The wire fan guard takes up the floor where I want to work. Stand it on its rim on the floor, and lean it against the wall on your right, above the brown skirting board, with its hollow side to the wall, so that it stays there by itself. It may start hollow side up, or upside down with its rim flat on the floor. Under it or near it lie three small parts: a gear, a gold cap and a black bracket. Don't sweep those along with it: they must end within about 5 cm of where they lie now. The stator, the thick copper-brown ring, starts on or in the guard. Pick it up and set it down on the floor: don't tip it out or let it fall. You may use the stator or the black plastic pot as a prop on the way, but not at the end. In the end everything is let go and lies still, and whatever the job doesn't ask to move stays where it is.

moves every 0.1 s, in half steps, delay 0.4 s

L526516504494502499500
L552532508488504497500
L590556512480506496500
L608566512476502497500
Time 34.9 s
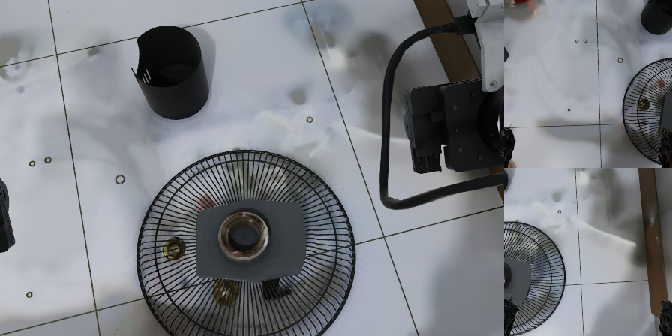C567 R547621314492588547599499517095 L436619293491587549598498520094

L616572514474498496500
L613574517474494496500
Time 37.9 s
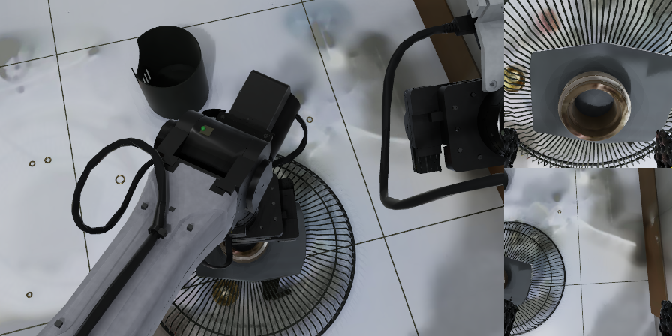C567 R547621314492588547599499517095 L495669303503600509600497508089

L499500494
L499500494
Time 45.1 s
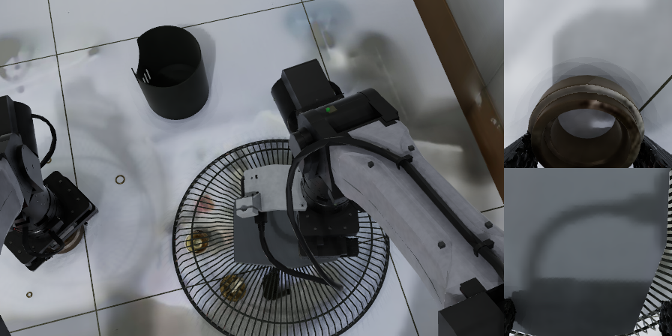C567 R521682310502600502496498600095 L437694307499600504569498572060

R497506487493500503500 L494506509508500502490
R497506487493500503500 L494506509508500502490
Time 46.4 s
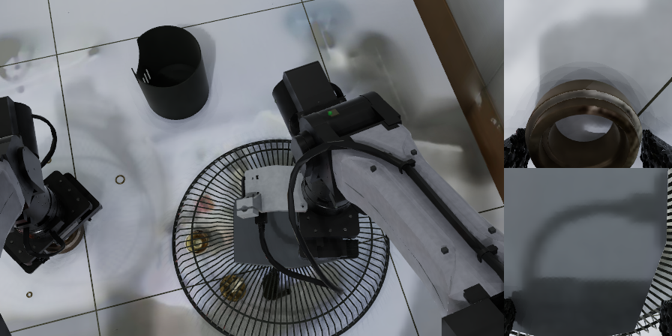C567 R521682310501600502497498600095 L437695308499600506569497572082

R586490509500490498500 L498416489
R572490508500488498500 L499382485
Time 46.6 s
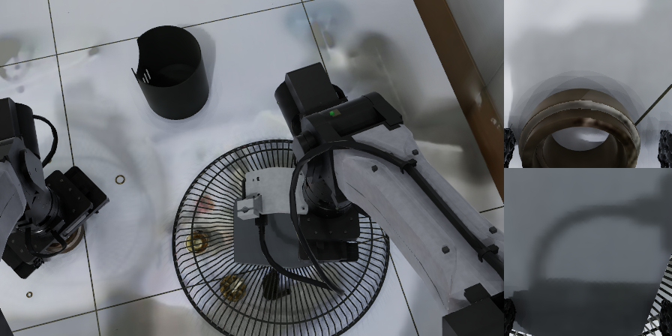C567 R523682309500600500499500600095 L437695308498600506569497572093

R531492501502488498500 L498354473
R498496498502488498500 L499342457
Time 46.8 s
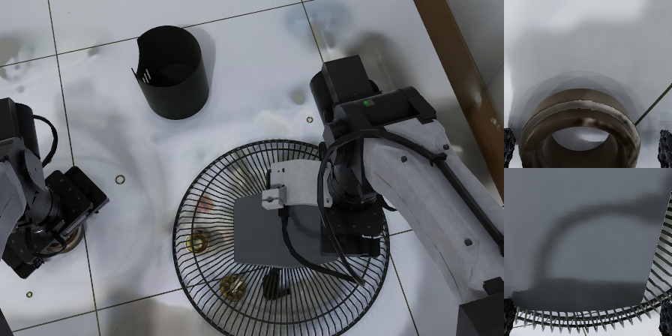C567 R530682310499600499503501600095 L437695308498600506569497572093

R477498495502490498500 L503354439
R463494500506492499500 L506370430
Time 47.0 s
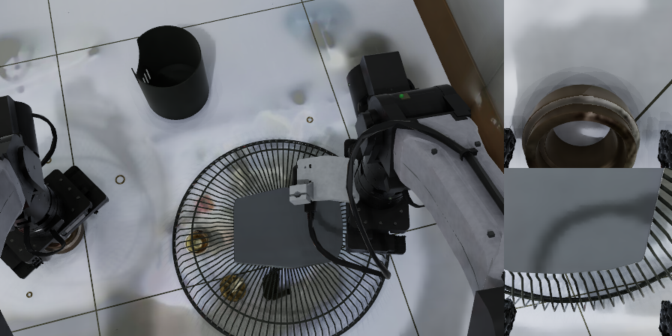C567 R537683311499600499504501600095 L437693308499600505569497572093

R468492505506496499500 L507396432494502499500
R477492509508500500500 L507414440494504499500
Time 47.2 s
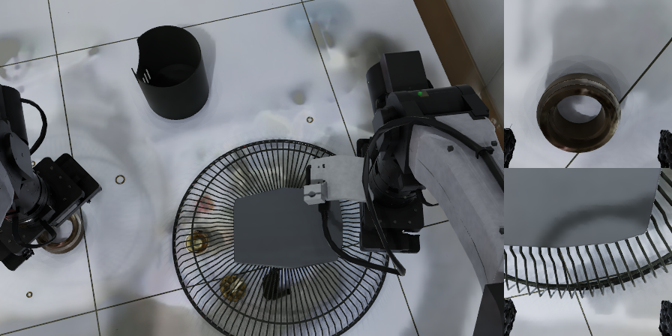C567 R540683311499600498503502600095 L436684309498600508569496572093

R489488512508502500500 L508436455
R497488514508502500500 L508450465
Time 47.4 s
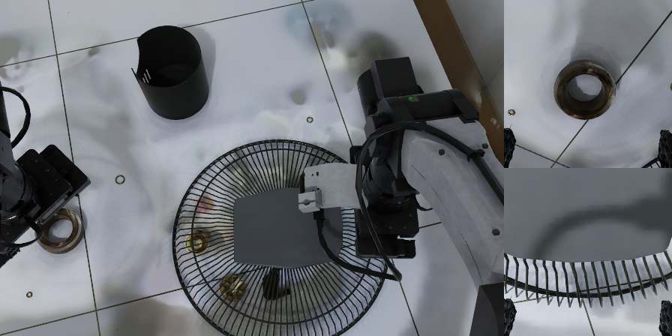C567 R537684309500600496500504600095 L436674307497599510568495573093

R499486514508502500500 L506458473
R499486514508500500500 L505460477
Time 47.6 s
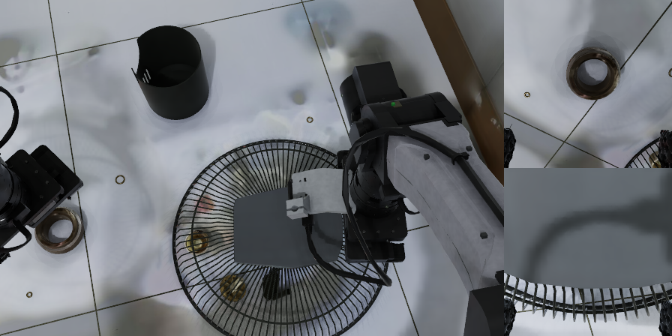C567 R534685308500600496498504600095 L436669304497600509568496573093

R499486514508500500500 L504458480
R499486514508500500500 L502458482
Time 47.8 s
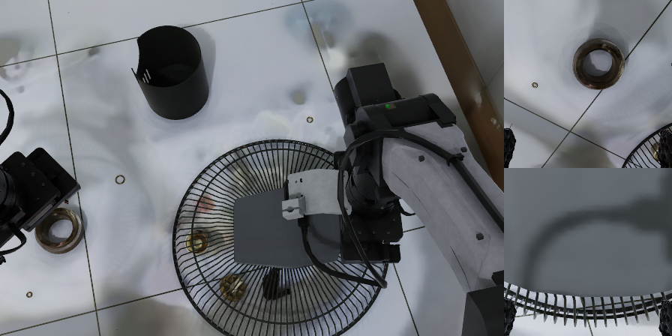C567 R534685308500600496499504600095 L436667302498600507568497573093

R499486514508498500500 L502458482
R499486514508498500500 L502458482
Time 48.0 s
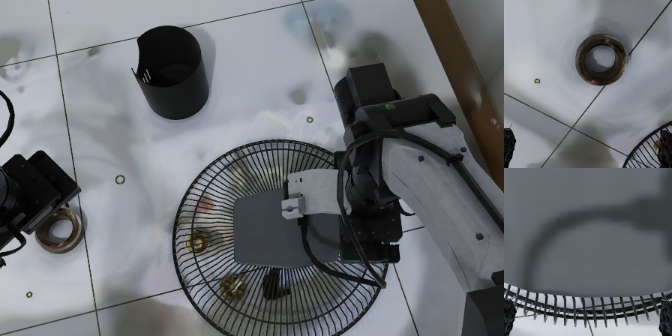C567 R533685308500600496499504600095 L436667301498600505569498573093

R499486514508498500500 L502458482
R499486512508498500500 L502458484
R499486512508498500500 L502458484
R501486513508498500500 L502458484
R499486514508498500500 L502458484
R499486514508498500500 L502458484
R499484514508498500500 L503462486
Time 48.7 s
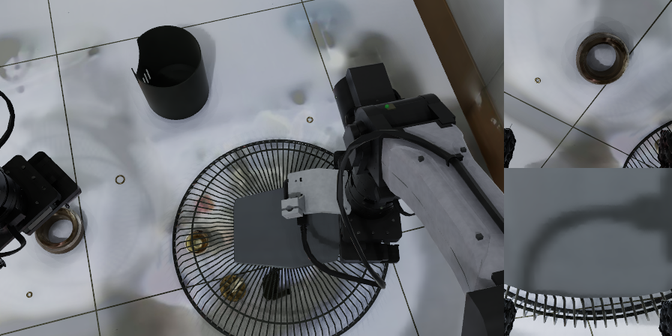C567 R533685308500600496500504600095 L436667301498600505569498573093

R501484515508498500500 L503476488
R501484515508498500500 L504494493
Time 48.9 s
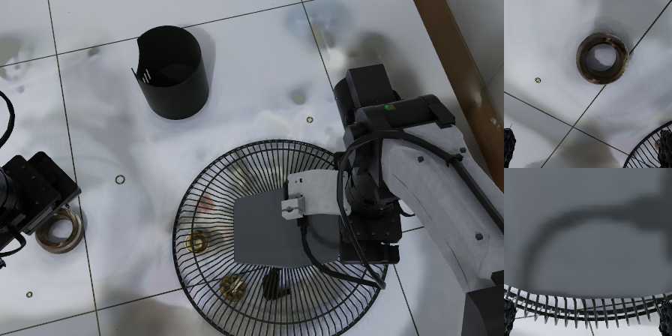C567 R533685308500600496500504600095 L436666301498600505569498572093

R501486515508498500500 L503504495
R501484515508498500500 L502504498
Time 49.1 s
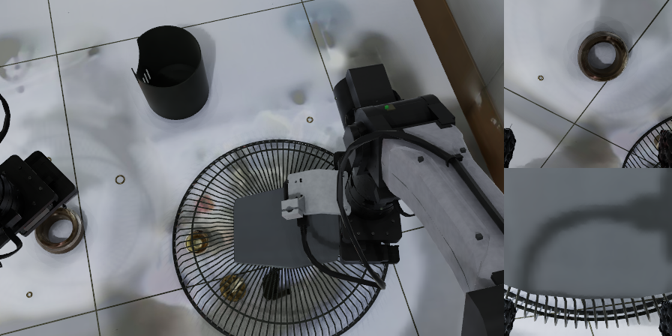C567 R533685308500600496500504600095 L436663300497600507569497572093

R501484515508498500500 L502504498
R501484515508498500500 L502504498
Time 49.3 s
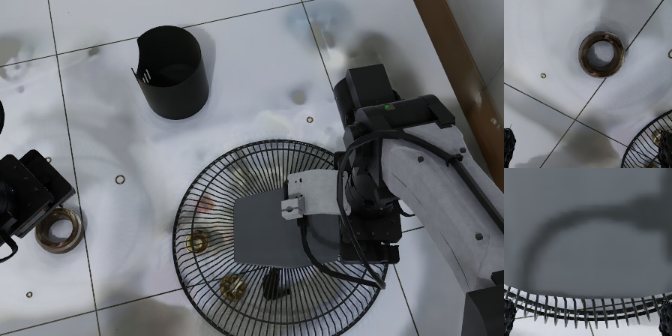C567 R533685308500600496500504600095 L436661299497600508569496572093

R501484515508498500500 L502504498
R499484514508498500500
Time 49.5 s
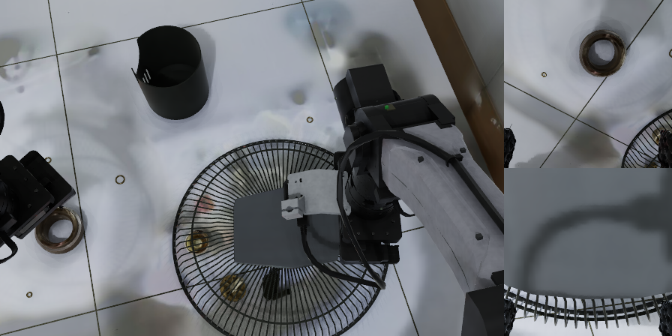C567 R533685308500600496500504600095 L436661299497600508569496572093

R499486514508498500500 L502504498
R499486514506498499500
R501488515506498499500 L502504498
R501488515506498499500
R499488512506498499500
R499488512506498499500
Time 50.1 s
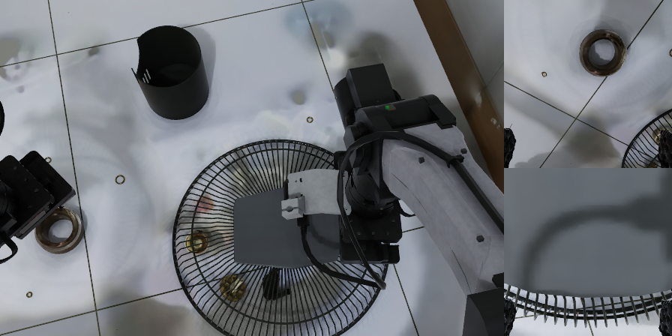C567 R533685308500600497500503600095 L436661299497600508569496572093

R499488512506498499500
R499488514506498499500
R501488515506498499500
R499488512506498499500
R499488512506498499500
R501488513506500499500
R501488513506498499500
R499490512506498499500
R499490512
R499490512
R501490513
R501490513
R496490507
R495490505
R485490501
R478492499
R475496492500502498500
R474498488
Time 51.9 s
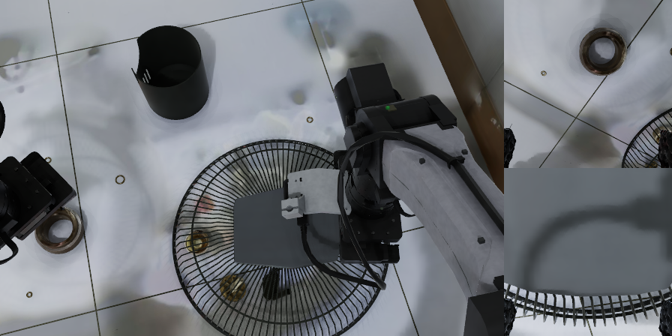C567 R533685308499600497499503600095 L437661299497600508570496572093

R478498489
R482498488
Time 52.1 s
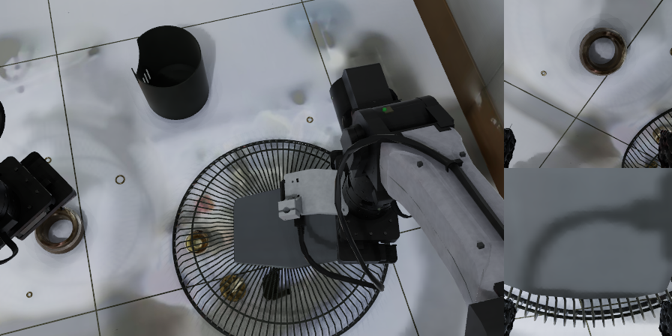C567 R532684308499600498498502600095 L437661299497600508570496572093

R490498492
R494498492
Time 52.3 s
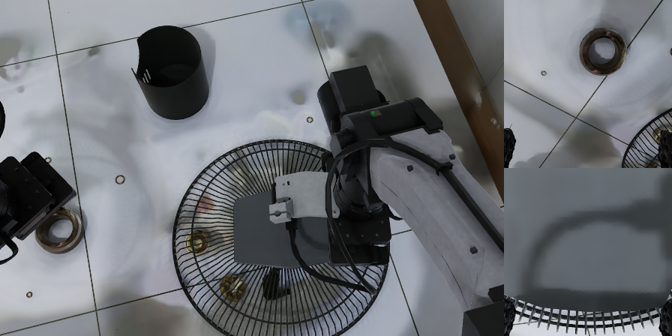C567 R529684308499600498497501600095 L437661299497600508570496572093

R497498493
R499498494
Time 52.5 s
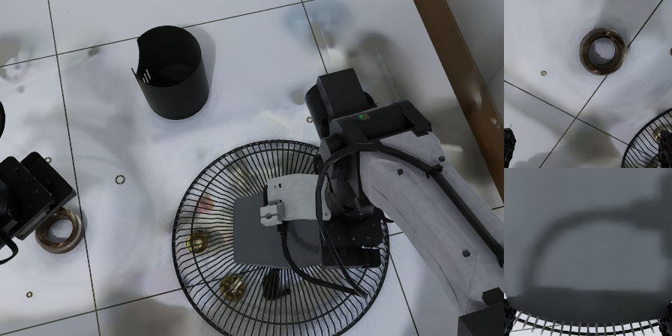C567 R527684307499600499497501600095 L437661299497600508570496572093

R501498494
R501498494
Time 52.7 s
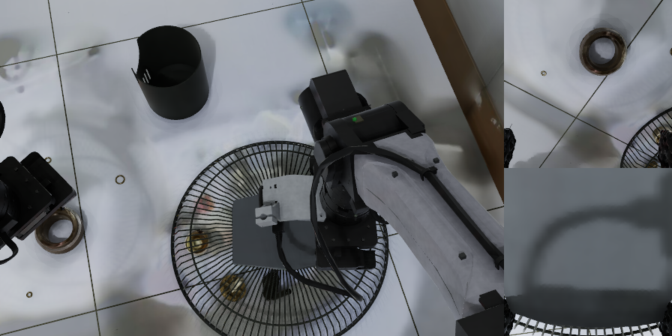C567 R526684307499600499498501600095 L437661299497600508570496572093

R501498494498500498484
R503500495498500498484
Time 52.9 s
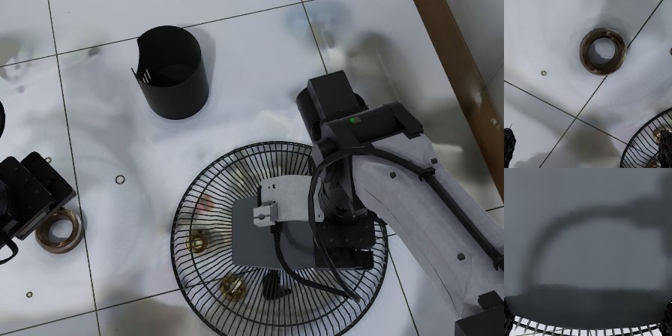C567 R526684306499600499499501600095 L437661299497600508570496572093

R503500495498500498487
R503500495498500498487
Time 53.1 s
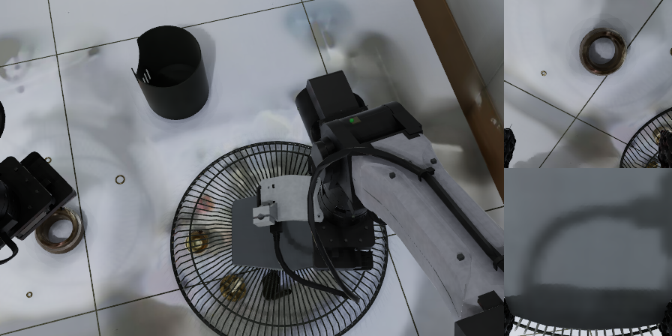C567 R525684306499600499499501600095 L437661299497600508570496572093

R503500495498500498487
R503500495
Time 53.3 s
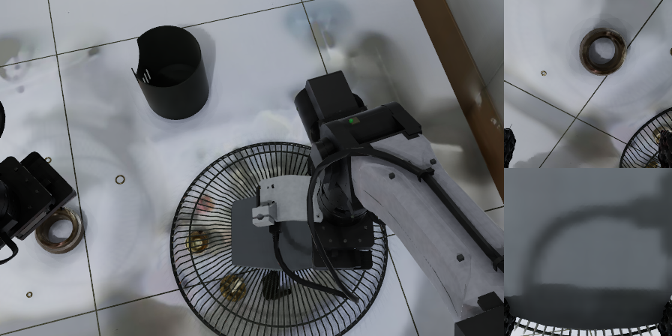C567 R525684306499600499499501600093 L437661299497600508570496572093

R503500495
R505500495
R505500495
R505500495
R505500495
R505500495
R505500495
R503500495
R503500497
R503500497
R503500497
R503500497
R503500497
R503500497
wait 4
R500480498
R500462500
R500420500500502498490
R499384504507504497490
R499352512519506498490
R503338515529510498490
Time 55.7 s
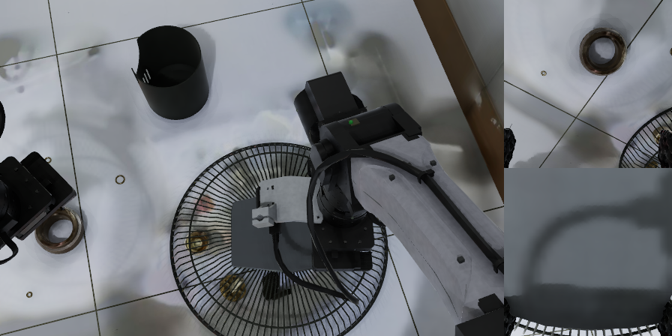C567 R525683306500600498499502600093 L437661299497600508570496572093

R514348520536518494490
R525364526540526486490
